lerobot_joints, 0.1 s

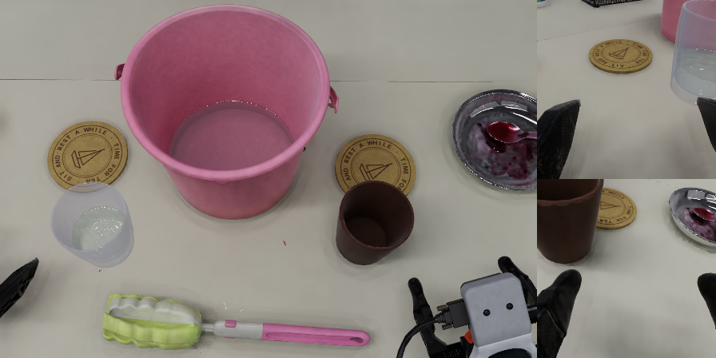R joints 17 -35 -20 -33 24 36 20, 264 -255 68, 87 15 -47, 26 -95 18, 83. L joints 3 32 22 8 -25 2 -54, 289 246 46, 84 -50 -22, -51 -86 4, 83. Camera 82 -59 693, 42 2 -91, 4 -100 0
{"right_j1.pos": 17.1, "right_j2.pos": -35.4, "right_j3.pos": -20.0, "right_j4.pos": -32.6, "right_j5.pos": 23.6, "right_j6.pos": 35.9, "right_j7.pos": 20.1, "right_grip.pos": 99, "left_j1.pos": 3.4, "left_j2.pos": 32.3, "left_j3.pos": 21.8, "left_j4.pos": 7.9, "left_j5.pos": -24.6, "left_j6.pos": 2.3, "left_j7.pos": -54.2, "left_grip.pos": 100}

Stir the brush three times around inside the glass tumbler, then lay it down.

{"right_j1.pos": 21.1, "right_j2.pos": -40.8, "right_j3.pos": -19.0, "right_j4.pos": -38.8, "right_j5.pos": 23.7, "right_j6.pos": 36.6, "right_j7.pos": 25.2, "right_grip.pos": 99, "left_j1.pos": 1.0, "left_j2.pos": 34.0, "left_j3.pos": 22.1, "left_j4.pos": 15.6, "left_j5.pos": -26.7, "left_j6.pos": -4.9, "left_j7.pos": -65.3, "left_grip.pos": 100}
